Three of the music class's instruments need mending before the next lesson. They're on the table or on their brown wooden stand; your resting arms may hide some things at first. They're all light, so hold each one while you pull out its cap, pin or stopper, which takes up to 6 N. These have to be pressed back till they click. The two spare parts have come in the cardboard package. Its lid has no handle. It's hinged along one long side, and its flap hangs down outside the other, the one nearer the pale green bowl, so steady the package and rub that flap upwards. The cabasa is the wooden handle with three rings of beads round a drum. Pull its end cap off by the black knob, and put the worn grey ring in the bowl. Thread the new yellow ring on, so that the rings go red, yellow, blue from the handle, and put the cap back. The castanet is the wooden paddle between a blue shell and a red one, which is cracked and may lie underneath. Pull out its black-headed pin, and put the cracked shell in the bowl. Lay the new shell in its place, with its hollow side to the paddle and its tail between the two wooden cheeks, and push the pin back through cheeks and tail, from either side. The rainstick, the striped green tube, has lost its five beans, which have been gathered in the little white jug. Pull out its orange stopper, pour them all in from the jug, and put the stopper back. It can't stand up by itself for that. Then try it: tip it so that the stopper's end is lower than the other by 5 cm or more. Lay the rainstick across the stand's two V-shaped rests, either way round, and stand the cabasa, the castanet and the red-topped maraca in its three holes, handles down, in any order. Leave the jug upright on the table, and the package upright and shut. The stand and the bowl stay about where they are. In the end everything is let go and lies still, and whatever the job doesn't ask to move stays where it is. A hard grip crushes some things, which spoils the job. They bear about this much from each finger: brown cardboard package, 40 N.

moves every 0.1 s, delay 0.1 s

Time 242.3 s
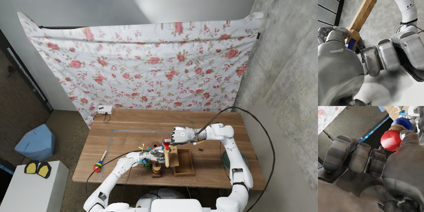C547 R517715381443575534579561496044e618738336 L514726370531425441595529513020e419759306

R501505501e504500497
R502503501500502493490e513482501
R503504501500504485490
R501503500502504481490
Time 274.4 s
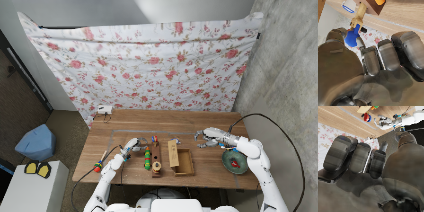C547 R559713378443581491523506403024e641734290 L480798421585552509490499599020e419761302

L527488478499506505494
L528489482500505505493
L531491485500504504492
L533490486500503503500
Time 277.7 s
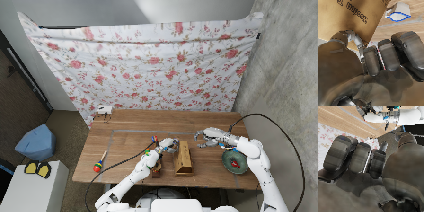C547 R559713378443581491523506403024e641734290 L542787407562578499503500600000e432766309

L526512499500501507500
L524516498500501507500
L522524501501500510500
L520520499500501508500
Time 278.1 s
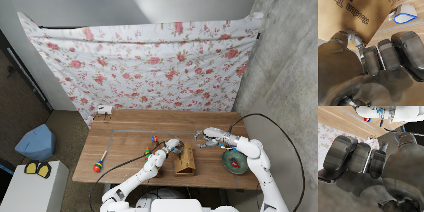C547 R559713378443581491523506403024e641734290 L551793408553585499503499600000e439767316

L518522498500501508500
L513526501500500510500
L513525498499501509500
L509520499500501506500
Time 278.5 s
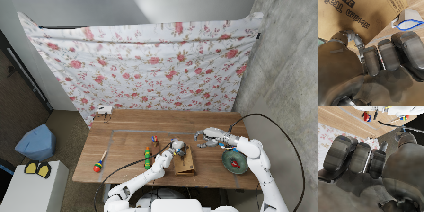C547 R559713378443581491523506403024e641734290 L557802408542591499503500600000e446766320

L504518501500500505500
L502517500500500504500
L502512500
L501510500
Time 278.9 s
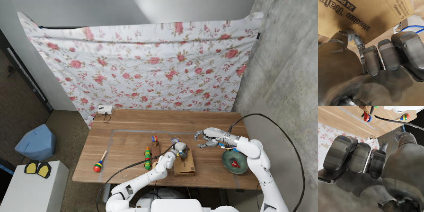C547 R559713378443581491523506403024e641734290 L559808408536593499504500600000e450766322

L501509500500500501500
L501510499
L501510498
L500510499499500501500
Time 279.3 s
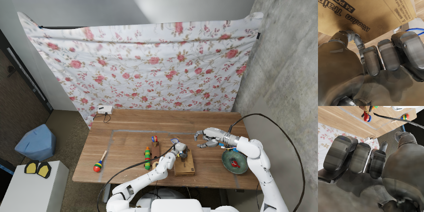C547 R559713378443581491523506403024e641734290 L560811408536593500504499600000e451767322

L500510499
L500506499
L500504499
L499504498
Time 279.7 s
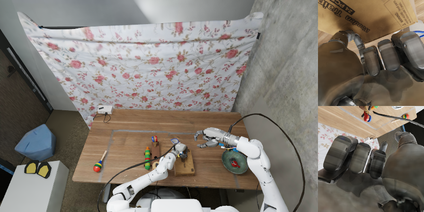C547 R559713378443581491523506403024e641734290 L560813408535594499504499600000e451767322

L499504498
L499504498
L499504498
L499504498
L499503498
L499503499
L499503499
L499503499
L499503499
L499503499
L499503499
L499503499
L499503499
L499503499
L497483499
L495464498500499501500
L478454502503494499514
L465453503504491497508
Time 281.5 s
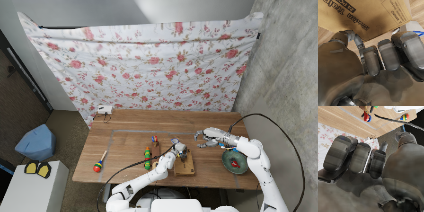C547 R559713378443581491523506403024e641734290 L557807406534594498502501600001e449766322

L458468501503491497509
L464473500503492497505
L466476500502492498500
L478481501502495498500
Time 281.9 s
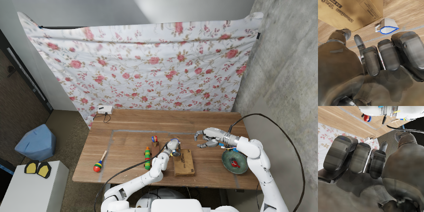C547 R559713378443581491523506403024e641734290 L543797406536593504491499600010e440766317

L477481501503495498507
L471480499503493498507
L465478499502491498500
L477483500502494498500
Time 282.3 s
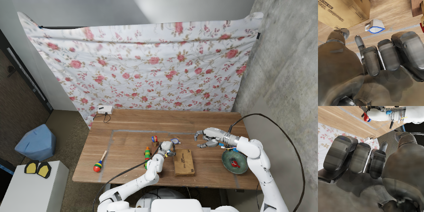C547 R559713378443581491523506403024e641734290 L532792404536593509482498598015e434766313

L476483500503495498507
L470482498503493498507
L463480499502491498500
L476484499502494498500
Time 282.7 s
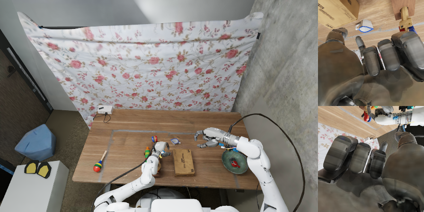C547 R559713378443581491523506403024e641734290 L521788403537592513474497596021e428765307

L475485499503495498508e491501482
L469485497503493498508
L462484497502491498500
L474487498502494498500
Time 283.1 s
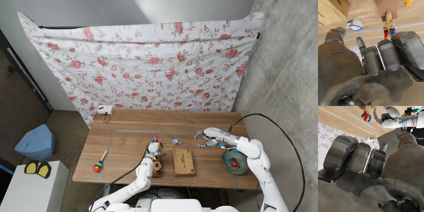C547 R559713378443581491523506403024e641734290 L510784401537591517466496594028e424765300

L474487498503494498507e494501478
L468488496503493498507e494502472
L462488495502491498500
L473491497502494499500
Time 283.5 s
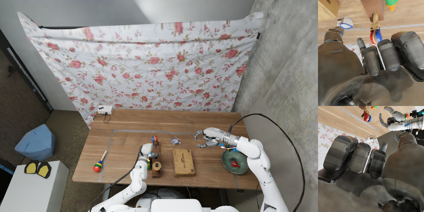C547 R559713378443581491523506403024e641734290 L499782399538590522457496590034e421765291

L473491498502494499507
L467491496502493498507e498501469
L460491496503491498500e500501463
L472493497502493498500
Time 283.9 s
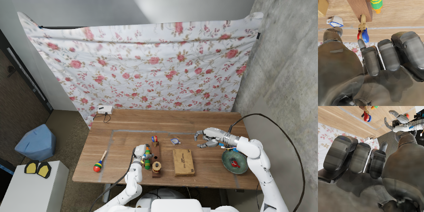C547 R559713378443581491523506403024e641734290 L487780396537589526450495586040e418764282

L472495496502493499508
L467494496503492498507
L460495495503491498500
L471495497502493499500
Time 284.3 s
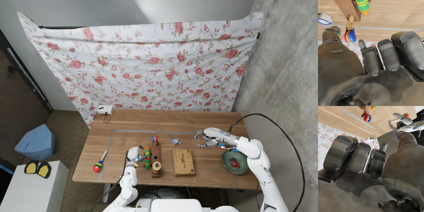C547 R559713378443581491523506403024e641734290 L476780394536588531442495581046e418763271

L471496498502493499508
L467497498503493498508e510500472
L459499496503491499500e511499467
L468500497501493500500
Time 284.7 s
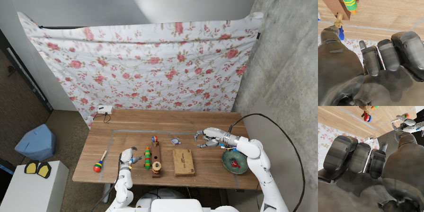C547 R559713378443581491523506403024e641734290 L465781392535587536435495576052e420762261

L470501497501493499507
L466500498503492499507
L459504496503490499500
L470502497502493499500
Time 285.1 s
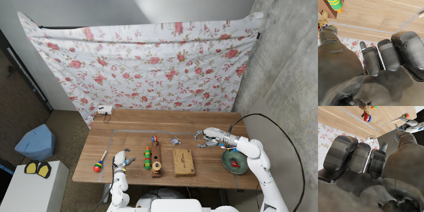C547 R559713378443581491523506403024e641734290 L453783390533586540428495569058e423761252

L470503497501494499507
L466504498502493499507
L459507497502490499505
L470504498502493500500
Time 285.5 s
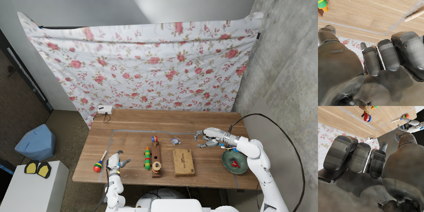C547 R559713378443581491523506403024e641734290 L442787389531585544422496563065e427760246

L471504498502494500507
L467506497502493499507
L460510495502491499500
L471505497502493500500
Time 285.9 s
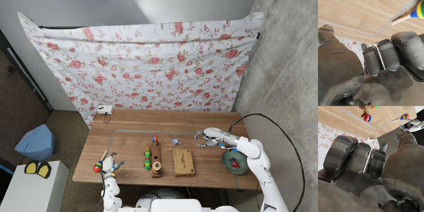C547 R559713378443581491523506403024e641734290 L431791387528583547417497556071e431760242

L471506498502493500500
L468508498502493499500
L461512496502492499500
L471506498502494500500
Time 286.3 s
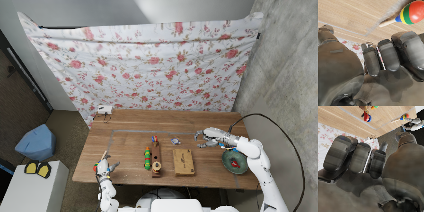C547 R559713378443581491523506403024e641734290 L420796385526582551413497549071e434761240

L472507497502493500500
L469508498502493500500
L463512497502492499500
L472506499502494500500
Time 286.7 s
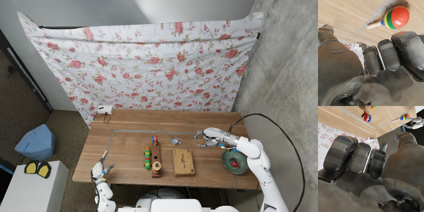C547 R559713378443581491523506403024e641734290 L409801383523582553409498541071e436762239

L472507498502494500500
L469508499502493500500
L464512497502492500500
L473506499502494500500
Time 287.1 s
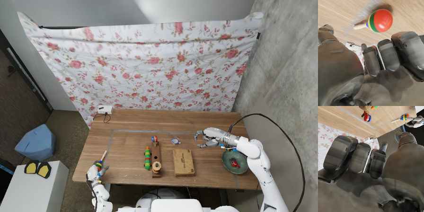C547 R559713378443581491523506403024e641734290 L399807382519581556406499534071e438763241

L477505499502495500500
L479503500502495500500
L480504499502495500500
L483501500502496500500
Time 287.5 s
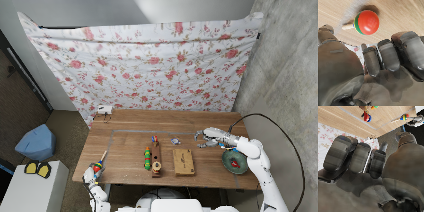C547 R559713378443581491523506403024e641734290 L391811380516580558404499528071e439764242

L486500501501497500500
L487499501
L489498502502498500500e505504505
L489498501502498500500e505504504
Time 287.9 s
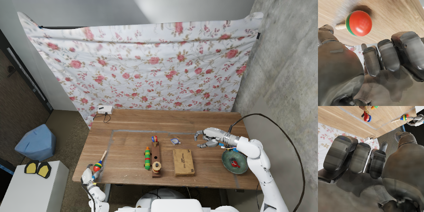C547 R559713378443581491523506403024e641734290 L387814380515580558403500525071e439765244

L489498501502497500500
L489498501501497501500
L492496502
L494495502
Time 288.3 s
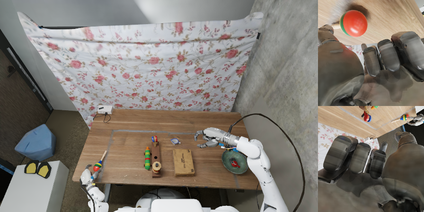C547 R559713378443581491523506403024e641734290 L385815380514580559403501523071e440766245

L496495501
L496494501
L496494502
L496494502
L497495502
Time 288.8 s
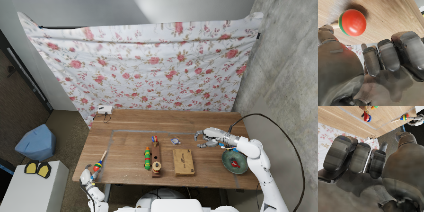C547 R559713378443581491523506403024e641734290 L384815380514579559403500523071e440766245

L498497501
hold
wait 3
L499509502
L499516504
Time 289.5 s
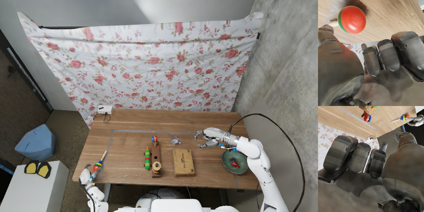C547 R559713378443581491523506403024e641734290 L383814380513579560402499522071e440767245

L500516503
L502514504
L502512505
L503513505
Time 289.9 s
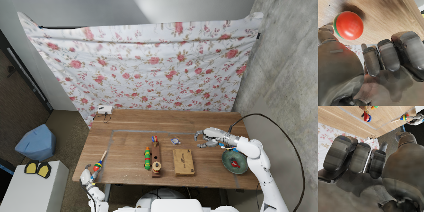C547 R559713378443581491523506403024e641734290 L382819381513579560402499521071e441768248

L503507503
L503506502
L502507503
L502509504
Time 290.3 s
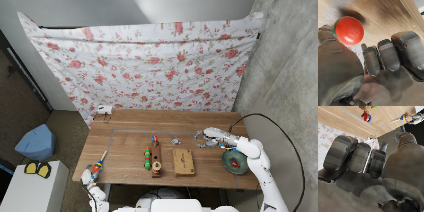C547 R559713378443581491523506403024e641734290 L383822382513579560402499521071e441769249

L502508504
L503507503
L503506502
L502504501500500500460
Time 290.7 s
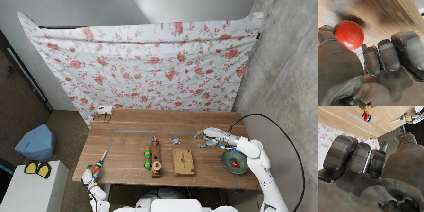C547 R559713378443581491523506403024e641734290 L383824383513579560402499522071e441769251

L502502501500500500460
L502502500500500499460
L502502500500501499460
L501502500500501500460
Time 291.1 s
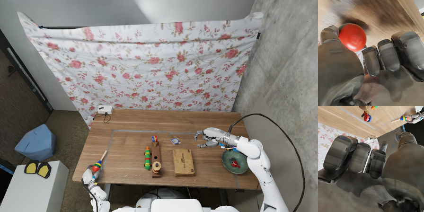C547 R559713378443581491523506403024e641734290 L383824384513579560402499521055e441769251

L500502499
L500502499
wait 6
L500488499
L501474499
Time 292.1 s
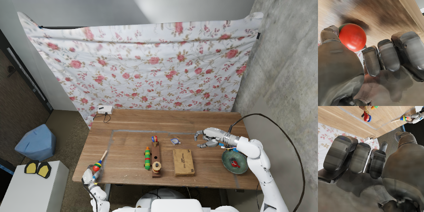C547 R559713378443581491523506403024e641734290 L384824384513579560402499522055e441769251

L508465503500504504490
L516462507500508509490
L525467508500512512490
L532471508499515513490
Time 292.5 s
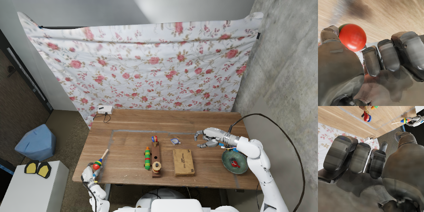C547 R559713378443581491523506403024e641734290 L387814384511581557404493529055e438766247

L534473508499516513490
L534472508499515513490
L534472508499515513490
L535472509499516513490
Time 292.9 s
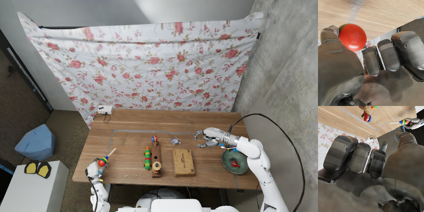C547 R559713378443581491523506403024e641734290 L399805386507585553415478547055e432761242

L534473508499516514490
L534473508499515514490
L535473508499515513490
L535473508499516513490
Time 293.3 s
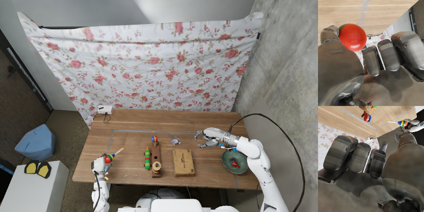C547 R559713378443581491523506403024e641734290 L412796389501587549432465564055e424755241

L535474508499516513490
L533474508500515514490
L534474509500515514490
L534475508499516513490
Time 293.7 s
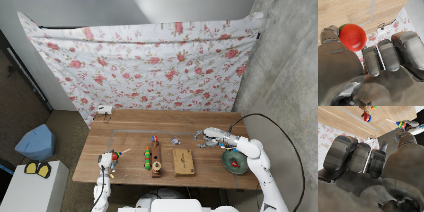C547 R559713378443581491523506403024e641734290 L424789391495588547454456577055e415749244

L534475508499516513490
L533476508500515514490
L534477508500515514490
L534478508500516513490
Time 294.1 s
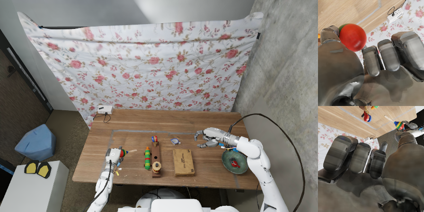C547 R559713378443581491523506403024e641734290 L437782394487588545479453586055e407743250

L534478509500516513490
L533479509500516514490e485489528
L535480509500516514490e486489530
L534480510500515514490
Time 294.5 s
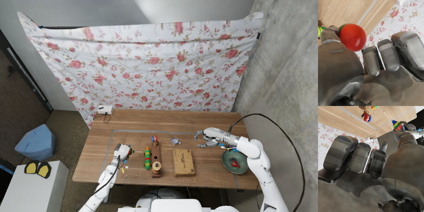C547 R559713378443581491523506403024e641734290 L449777396481587545506455589055e401737259

L535482510500516514490
L536485508500516513490
L535487508500516513490
L534489507499516514490
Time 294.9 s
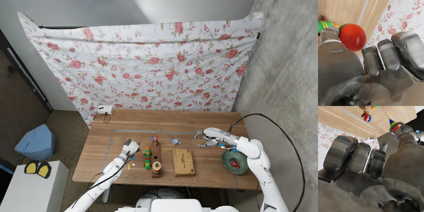C547 R559713378443581491523506403024e641734290 L461773399475584548532461586055e395730274

L534490508499516514490e496483544
L533491508500515514490e500486545
L534491509500515513490
L534490509500516514490
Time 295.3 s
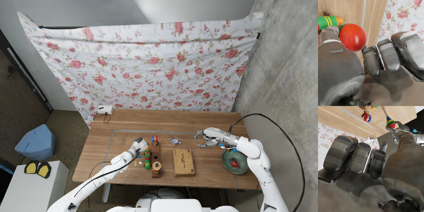C547 R559713378443581491523506403024e641734290 L473772401469581551555472579055e394724290

L537492509500517514490e518536547
L541489511500518513490e524539552
L530487509501511506490
L523489509502509505490
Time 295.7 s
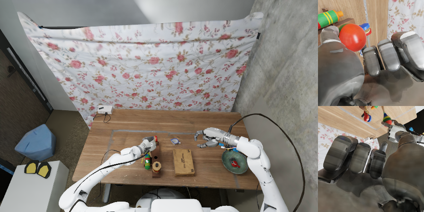C547 R559713378443581491523506403024e641734290 L484772403465576555574486566055e399732307

L521496506500509508490
L524497504500510508490
L517493504501506504490
L511498503501504502490
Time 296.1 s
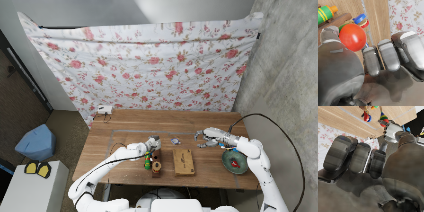C547 R559713378443581491523506403024e641734290 L491772405464573558581494558055e405735317

L509502502500504502490
L510504501500504503490
L509502501501504503490
L508501501501504502490
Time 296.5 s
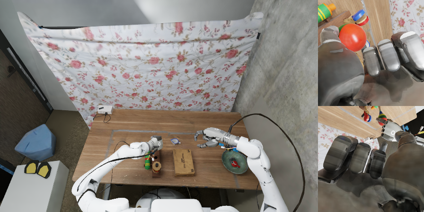C547 R559713378443581491523506403024e641734290 L494774406464572559584497554055e407736321

L508501501500503502490
L508501501500503502490
L507500501
L504498501
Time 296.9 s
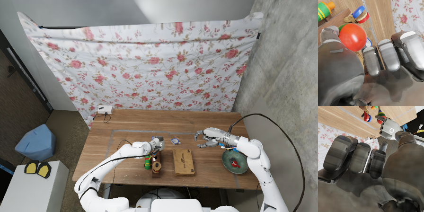C547 R559713378443581491523506403024e641734290 L496776406464571560586500552055e409736323

L503497500
L503496500
L502496500
L502497500
L501498499
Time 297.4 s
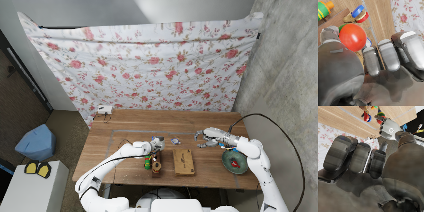C547 R559713378443581491523506403024e641734290 L497776407464571560586500551055e410737324

hold
hold
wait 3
L499508496501500498490
L499516492502500496490
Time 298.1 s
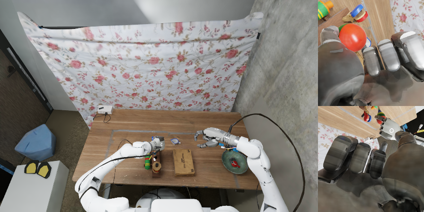C547 R559713378443581491523506403024e641734290 L497775407465571561586499550055e409737323

L498519492
L498515494
L499511499
L500510500
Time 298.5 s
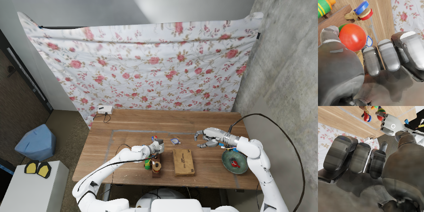C547 R559713378443581491523506403024e641734290 L497780404467571562586496550055e407738318

L500513499
L500514499
L500514499
L500509499
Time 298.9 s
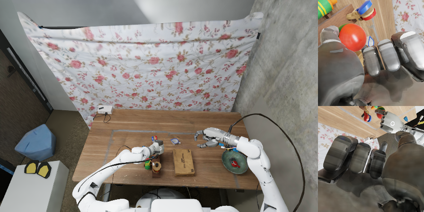C547 R559713378443581491523506403024e641734290 L496784405467571563586496550055e407740317

L501508499
L501508500
L501510499
L500510499
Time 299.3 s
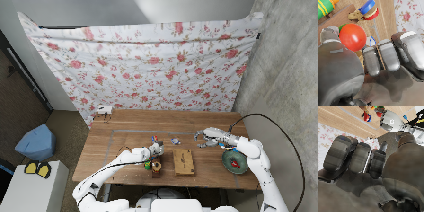C547 R559713378443581491523506403024e641734290 L496787405467571563586496550055e408741316

L500509499
L500505500
L501503500
L501502500
